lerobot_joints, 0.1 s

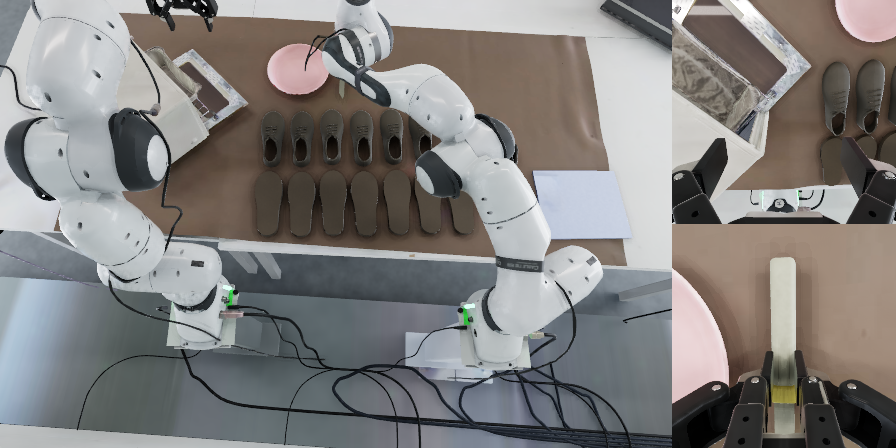R joints 35 62 -6 -43 3 119 33, 720 55 36, 20 10 -97, 1 -99 -10, 18. L joints -4 2 1 -90 -2 89 1, 555 409 332, -8 -3 -100, 0 -100 3, 88. Camera -180 20 1085, 33 2 -94, 6 -100 0
{"right_j1.pos": 34.7, "right_j2.pos": 61.7, "right_j3.pos": -5.9, "right_j4.pos": -43.0, "right_j5.pos": 3.3, "right_j6.pos": 118.9, "right_j7.pos": 33.2, "right_grip.pos": 20, "left_j1.pos": -3.9, "left_j2.pos": 2.3, "left_j3.pos": 0.5, "left_j4.pos": -89.7, "left_j5.pos": -2.3, "left_j6.pos": 88.7, "left_j7.pos": 0.7, "left_grip.pos": 100}

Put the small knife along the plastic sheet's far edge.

{"right_j1.pos": 34.5, "right_j2.pos": 60.2, "right_j3.pos": -5.8, "right_j4.pos": -40.8, "right_j5.pos": 3.3, "right_j6.pos": 115.2, "right_j7.pos": 33.1, "right_grip.pos": 0, "left_j1.pos": -3.9, "left_j2.pos": 2.3, "left_j3.pos": 0.5, "left_j4.pos": -89.7, "left_j5.pos": -2.3, "left_j6.pos": 88.7, "left_j7.pos": 0.7, "left_grip.pos": 100}
